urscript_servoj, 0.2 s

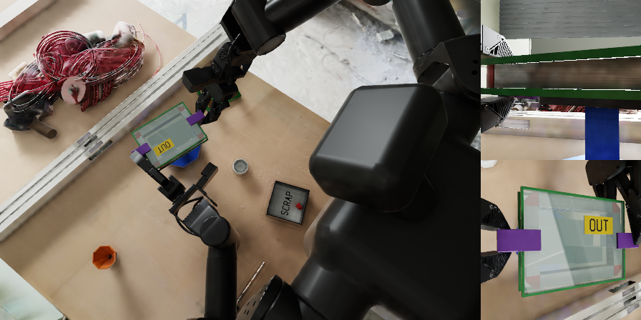R joints -91 -44 103 -107 -71 44 12, 454 -42 122, 16 47 -87, 95 -30 1, 26. L joints -6 36 -51 -105 -55 47 19, 518 174 126, 100 -4 2, 3 1 -100, 42. Camera 137 185 964, 17 -22 -96, -79 -62 0
servoj([-1.5914, -0.7624, 1.7905, -1.8615, -1.2441, 0.7700, 0.2069]) # right
rq_move(191) # right
servoj([-0.1038, 0.6257, -0.8909, -1.8409, -0.9581, 0.8203, 0.3389]) # left
rq_move(152) # left

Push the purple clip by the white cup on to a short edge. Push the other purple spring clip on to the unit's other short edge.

rq_move(136) # right
servoj([-0.1023, 0.6235, -0.8901, -1.8415, -0.9628, 0.8197, 0.3362]) # left
rq_move(98) # left
